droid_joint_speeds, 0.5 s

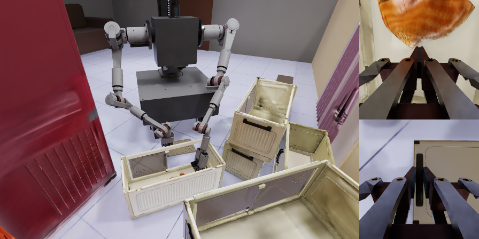R joints 132 -85 -145 -55 52 100 -141, 294 -137 32, -43 1 -90, 1 100 1, 12. L joints -127 -113 146 -20 -24 45 40, 600 -17 25, 18 -22 -96, -98 -11 -16, 0. Camera 1217 -275 906, -80 20 -56, 25 97 0

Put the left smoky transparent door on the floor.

[0.00, 0.00, -0.01, 0.01, -0.01, 0.00, 0.00, 0.62, 0.03, 0.04, 0.02, -0.11, 0.02, 0.03, -0.03, 1.00]
